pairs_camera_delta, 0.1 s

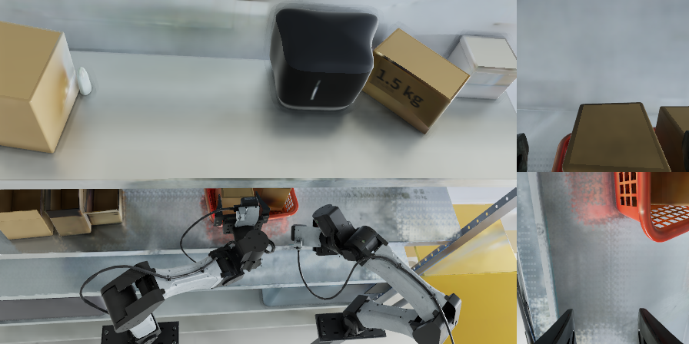R 166 169 1264, -26 -5 97, 0 -100 -5, 41. L -55 70 1183, -18 -84 51, 97 -8 21, 98. Camera 1647, 15 -52 -84

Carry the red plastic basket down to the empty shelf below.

R: position x=-11 y=+2 z=-1 rotation rx=-1.6 ry=+1.1 rz=-5.6 grip=-1 | L: position x=-25 y=+14 z=-24 rotation rx=-4.5 ry=-0.2 rz=+3.1 grip=+1
